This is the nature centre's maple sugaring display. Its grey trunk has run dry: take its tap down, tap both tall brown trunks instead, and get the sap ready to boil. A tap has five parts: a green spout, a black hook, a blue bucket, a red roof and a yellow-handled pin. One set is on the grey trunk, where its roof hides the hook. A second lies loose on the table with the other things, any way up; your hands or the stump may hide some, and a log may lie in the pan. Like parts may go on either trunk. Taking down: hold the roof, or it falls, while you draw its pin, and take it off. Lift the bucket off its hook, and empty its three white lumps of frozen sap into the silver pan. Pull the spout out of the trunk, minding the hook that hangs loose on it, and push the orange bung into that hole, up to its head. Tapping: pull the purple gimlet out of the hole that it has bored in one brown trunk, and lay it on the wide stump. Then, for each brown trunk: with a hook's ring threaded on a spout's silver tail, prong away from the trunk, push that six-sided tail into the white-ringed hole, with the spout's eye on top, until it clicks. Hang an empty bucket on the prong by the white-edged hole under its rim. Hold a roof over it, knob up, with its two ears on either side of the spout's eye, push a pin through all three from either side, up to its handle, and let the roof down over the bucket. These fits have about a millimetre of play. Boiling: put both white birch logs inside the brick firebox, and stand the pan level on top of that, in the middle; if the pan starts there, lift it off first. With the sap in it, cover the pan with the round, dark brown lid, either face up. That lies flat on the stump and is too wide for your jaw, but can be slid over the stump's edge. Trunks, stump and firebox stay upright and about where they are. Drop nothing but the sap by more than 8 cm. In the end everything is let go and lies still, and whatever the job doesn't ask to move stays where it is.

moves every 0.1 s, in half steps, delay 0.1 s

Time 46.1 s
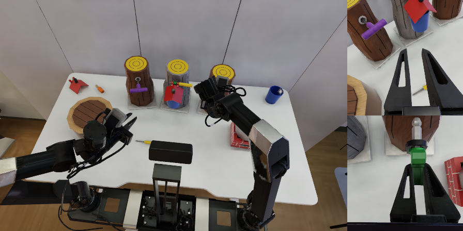C557 R548670381521571567596498472013 L469653351549526583581521446019

hold
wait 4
R503502508
R503502516
R505502518
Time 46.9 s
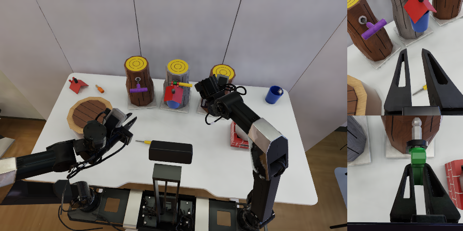C557 R548671383521571567596498472013 L469653351549526583581521446019

R503502514
R503502512
R503500510
R503500510
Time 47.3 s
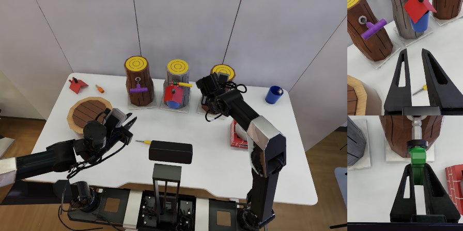C557 R549671385521571567596498472013 L469653351549526583581521446019

R503500510
R505502512
R505502512
R505504516
